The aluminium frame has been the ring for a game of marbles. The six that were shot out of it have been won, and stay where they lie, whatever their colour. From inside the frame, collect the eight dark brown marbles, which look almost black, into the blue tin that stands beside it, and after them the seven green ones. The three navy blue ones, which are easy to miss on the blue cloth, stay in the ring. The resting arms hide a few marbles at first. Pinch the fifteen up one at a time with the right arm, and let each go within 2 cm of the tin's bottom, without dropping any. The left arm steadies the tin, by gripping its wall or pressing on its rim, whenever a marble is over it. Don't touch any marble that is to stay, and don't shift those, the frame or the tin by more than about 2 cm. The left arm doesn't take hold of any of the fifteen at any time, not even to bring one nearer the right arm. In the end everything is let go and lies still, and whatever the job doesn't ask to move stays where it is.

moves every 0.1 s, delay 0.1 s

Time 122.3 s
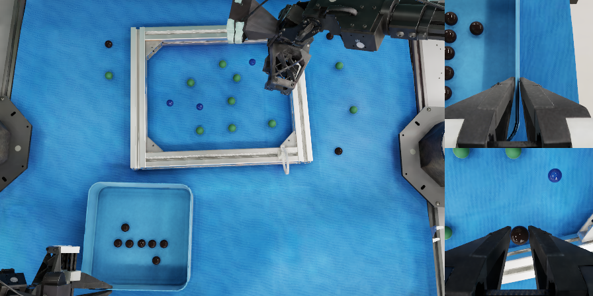C578 R529681329483598504520499598014 L455685224573569498499499400003

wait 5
R492497491
R484494482
R477493472
R474494466500498500490
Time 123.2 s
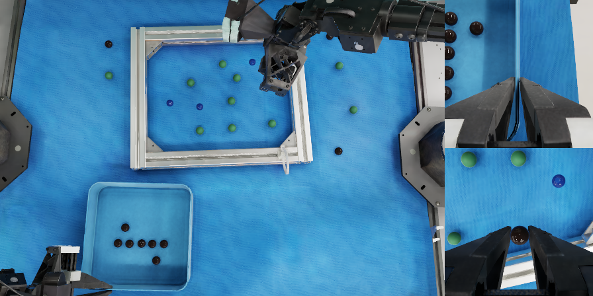C578 R523678324481598505522499598014 L455685224573569498499499400003

R474498465500497500490
R474500466501498500490
R475502467501498500490
R474502466501498501490
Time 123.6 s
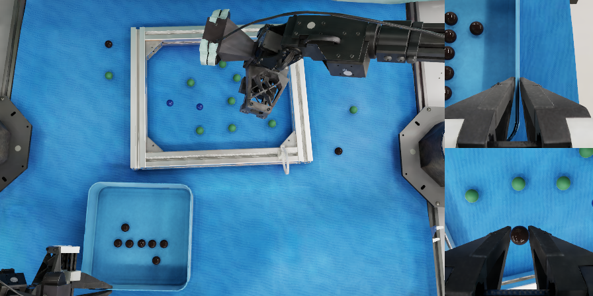C578 R515675314479598506522499598014 L455685224573569498499499400003

R474503466
R474504466501498501490
R474504466501497501490
R474504466501497502490
